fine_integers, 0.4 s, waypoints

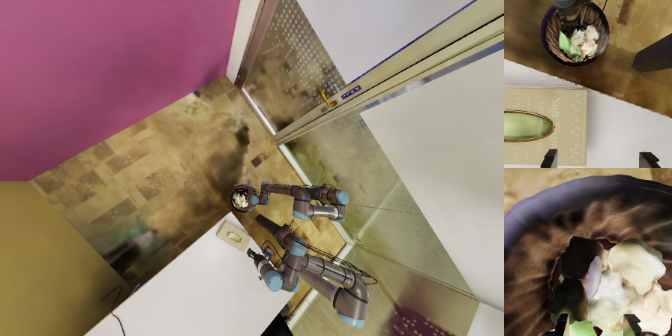R 407 282 286, 0 0 -100, -99 16 0, 50. L 239 553 907, 1 0 -100, -96 -30 -1, 72. Camera 806 511 1909, -12 -28 -95, -60 -75 29
40696,28182,28598,20302,-23938,58,5037,23887,55295,90655,-25237,18595,-79,7181

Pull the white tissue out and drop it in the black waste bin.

40696,28182,37798,20335,-23949,-23,5043,23751,55194,90664,-25229,18739,31,7187
